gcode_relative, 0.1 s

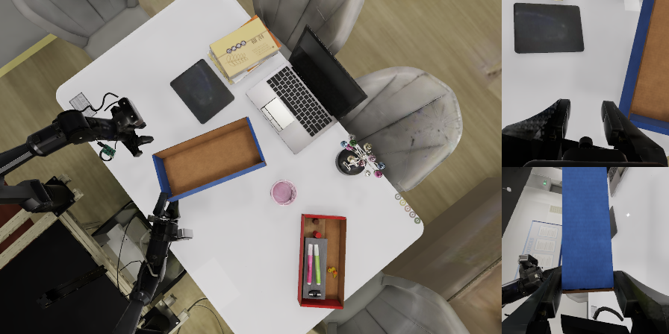R 331 3 164, 75 65 -13, 2 -23 -97, 55. L 403 202 185, 42 -19 -89, -17 -98 13, 35. Camera 533 -142 1063, 6 7 -100, 77 -64 0

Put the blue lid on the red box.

T1 G91 G1 X13.1 Y-13.7 Z11.4 A-4.7 B-3.7 C-1.1 S49.1
T2 G91 G1 X-7.0 Y21.2 Z-2.9 A1.1 B0.1 C2.6 S35.1
